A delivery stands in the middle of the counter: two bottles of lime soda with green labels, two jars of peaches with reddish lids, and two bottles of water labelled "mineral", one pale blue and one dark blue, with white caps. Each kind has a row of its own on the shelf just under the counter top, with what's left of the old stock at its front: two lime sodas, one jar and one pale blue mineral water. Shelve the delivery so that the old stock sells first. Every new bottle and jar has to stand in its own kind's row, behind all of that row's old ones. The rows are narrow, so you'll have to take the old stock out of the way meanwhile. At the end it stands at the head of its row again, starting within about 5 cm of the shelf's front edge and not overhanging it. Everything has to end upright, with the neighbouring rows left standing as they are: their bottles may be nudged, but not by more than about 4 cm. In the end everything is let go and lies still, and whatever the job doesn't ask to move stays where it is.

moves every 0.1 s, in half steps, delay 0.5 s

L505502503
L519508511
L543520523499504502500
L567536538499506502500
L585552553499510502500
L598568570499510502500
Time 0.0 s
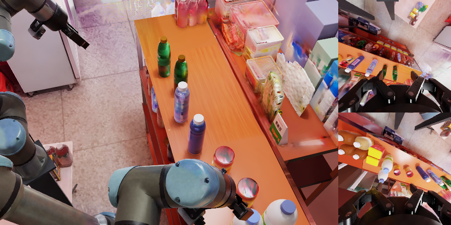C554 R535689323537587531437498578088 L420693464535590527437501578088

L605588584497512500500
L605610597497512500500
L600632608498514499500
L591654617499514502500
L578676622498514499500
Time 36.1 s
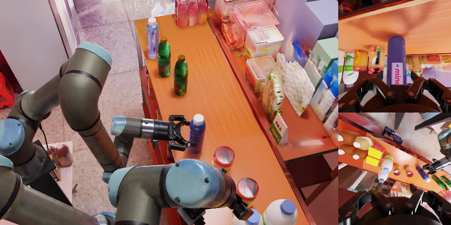C554 R535689323537587531437498578088 L527764412597523503497500600088

hold
L500500500500500500460
L500500500500500500460
L500498500500500500460
L500498500500500500460
L497476500500500500460
L497454500500500500460
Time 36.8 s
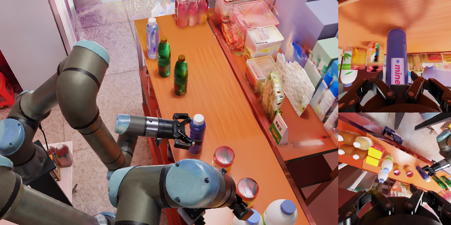C554 R535689323537587531437498578088 L530762412597523503497500600087

L483436500501500498460
L471440499
L460452498
L461464497
L475482497
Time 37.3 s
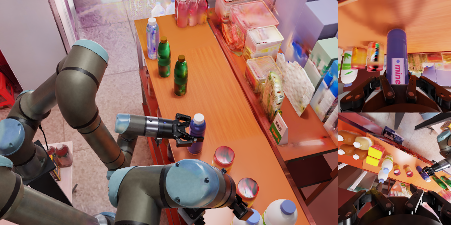C554 R535689323537587531437498578088 L530760412597523503497500600060

L490492497
hold
hold
hold
hold
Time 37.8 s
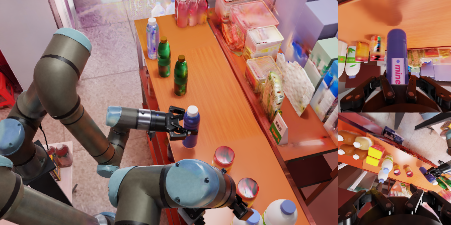C554 R535689323537587531437498578088 L523749412597523503497500600060

L490504515
L459516554
L415532606
L369540640500498503490
L335538645
L318528628
L323518600500498500490
L351510568
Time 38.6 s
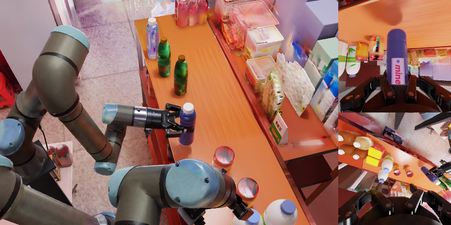C554 R535689323537587531437498578088 L518750418597522503497500600060

L403504536
L455502515
L489500502
hold
hold
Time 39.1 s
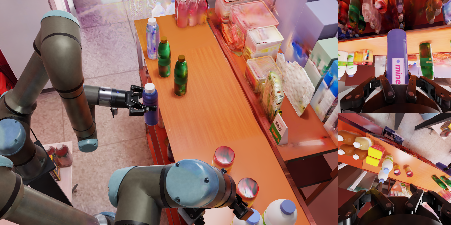C554 R535689323537587531437498578088 L481756446597523505495500600060

hold
L504512515
L513542558500496500490
L517588618500490500490
L505632676500486503490
L474668712500484503490
L434688728499484502490
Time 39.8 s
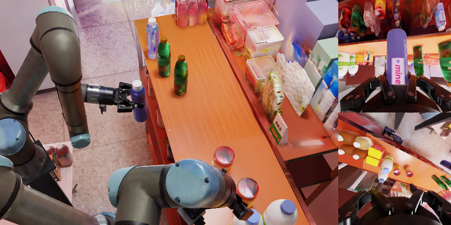C554 R535689323537587531437498578088 L472757449597523505495500600060

L397694717498482499490
L375680686500484497490
L378648637500488497490
L412598582500492500490
L460544533
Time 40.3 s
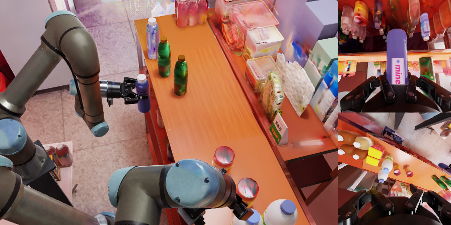C554 R535689323537587531437498578088 L472782482596524513486499599060

L491510506
hold
hold
hold
L507506505
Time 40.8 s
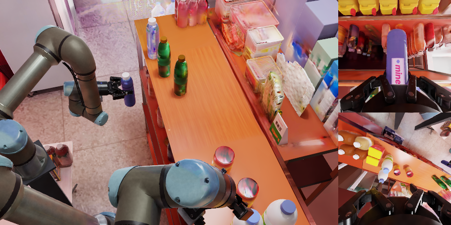C554 R535689323537587531437498578088 L449815516595523523476500597060

L525524520
L550550540
L575574556
L594588562
L607596564
L612596560
L611592554500498500490
L602582543
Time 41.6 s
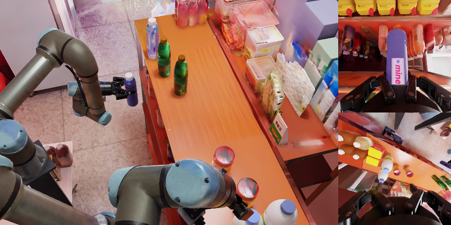C554 R535689323537587531437498578088 L454821521594523523476500597060

L588568531
L569552520
L544532511
L518516506
L503506500
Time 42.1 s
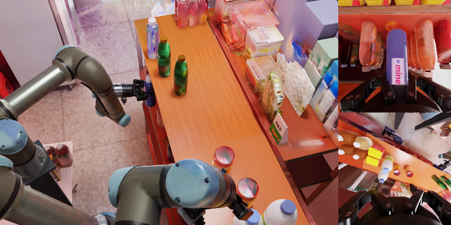C554 R535689323537587531437498578088 L478841535594523524476500597060

L500502500
hold
hold
L510504503
L520506507
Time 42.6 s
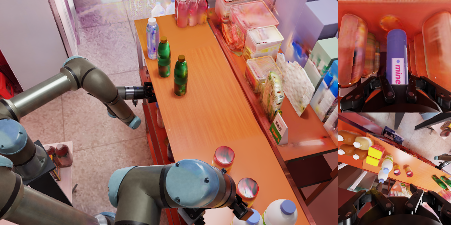C554 R535689323537587531437498578088 L490850538594523524475500597060

L527510507
L523510506
L519508504
L519506504
L518506503
L517506504
L512506504
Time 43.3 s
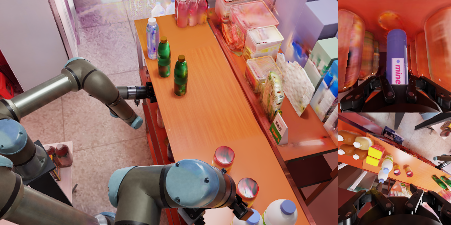C554 R535689323537587531437498578088 L493851539594523524475500597060

L512506504
L509508501
L509508501
L506508499
L506508499
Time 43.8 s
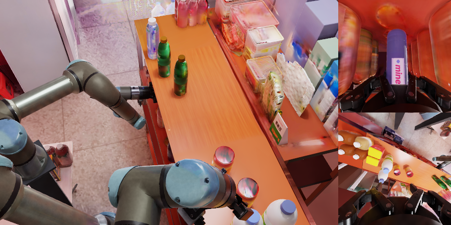C554 R535689323537587531437498578088 L497852540594523524475500597060

L504508501
L504508501
L504506501
L504506501
L503506502
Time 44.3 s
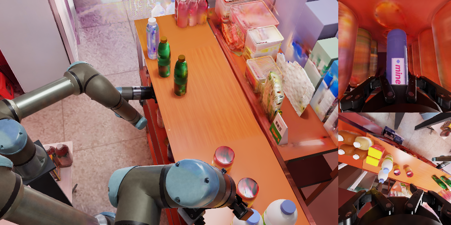C554 R535689323537587531437498578088 L499854541594523524475500597060

L502506501
L503506500
L503506500
L504506501
L504506501
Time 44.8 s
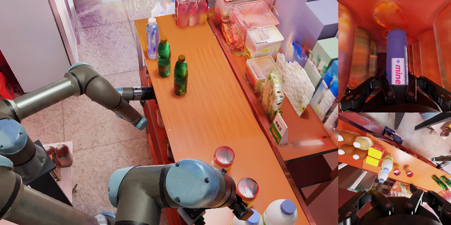C554 R535689323537587531437498578088 L500855541594523524475500597060

L504506501
L503506500
L502506501
hold
hold
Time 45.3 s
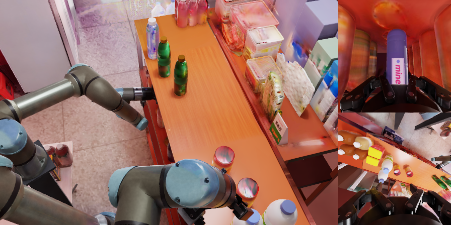C554 R535689323537587531437498578088 L501856541594523524475500597060

hold
hold
L501500498498498499528
L501500498498498499528
L479472495500498500528
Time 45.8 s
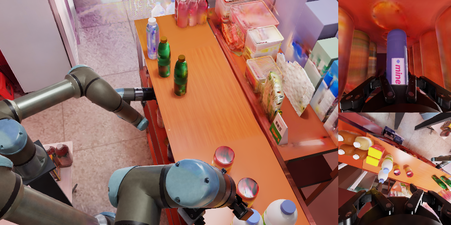C554 R535689323537587531437498578088 L501857542594523524475500597060

L459446493500500500522
L437412492500500500510
L435400495
L430394495
L430396495
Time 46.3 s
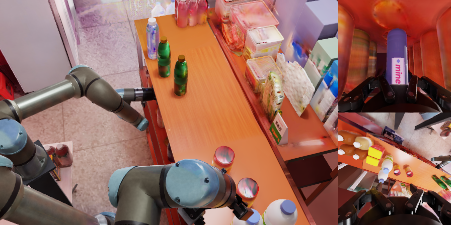C554 R535689323537587531437498578088 L501857541594523525474500597072

L430396495
L430396495
L430396495501498498500
L429396493501496498500
L429398493501490498500
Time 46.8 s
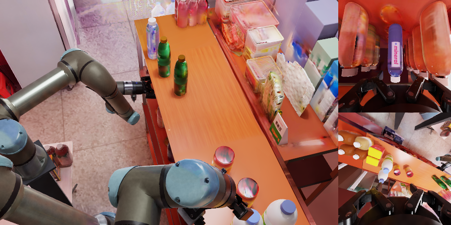C554 R535689323537587531437498578088 L487838539594523525475501597088

L430396495500486500500
L446390501500478500500
L459382505500472500500
L483378510501464498500
L498378513500460500500
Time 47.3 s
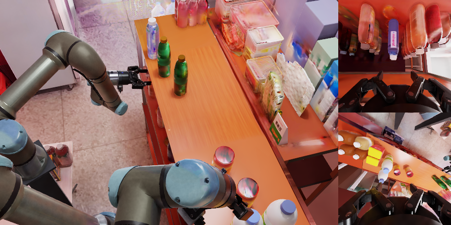C554 R535689323537587531437498578088 L471816537594523526473500596088

L510394514500464500500
L512412514500470500500
L509452509501484498500
L505478503501494498500
hold
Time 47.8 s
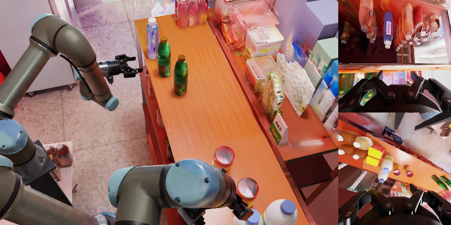C554 R535689323537587531437498578088 L461791538586523545454500589088

hold
hold
hold
L517486514
L536470528
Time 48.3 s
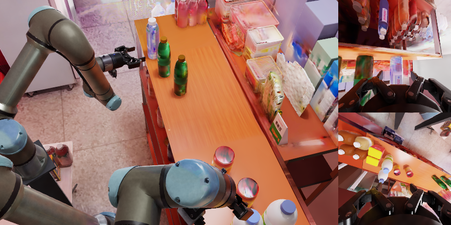C554 R535689323537587531437498578088 L463777540578523558440500580088

L554454541
L558450543
L559448545
L559448545
L555452539
L547460534
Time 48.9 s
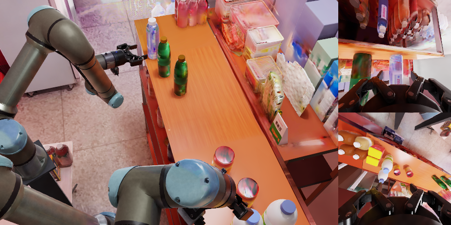C554 R535689323537587531437498578088 L467774543578523558440500580088

L529474518
L513486506
L501494498
L501496498
L501496498
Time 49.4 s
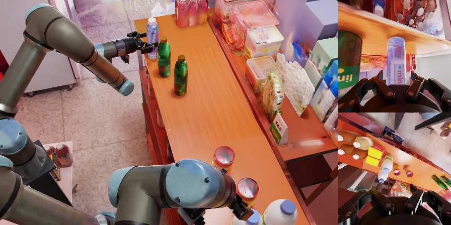C554 R535689323537587531437498578088 L479764553578523558440500580088

L501496498
L500496500
hold
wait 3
L500500500500500500460
L500500500500500500460
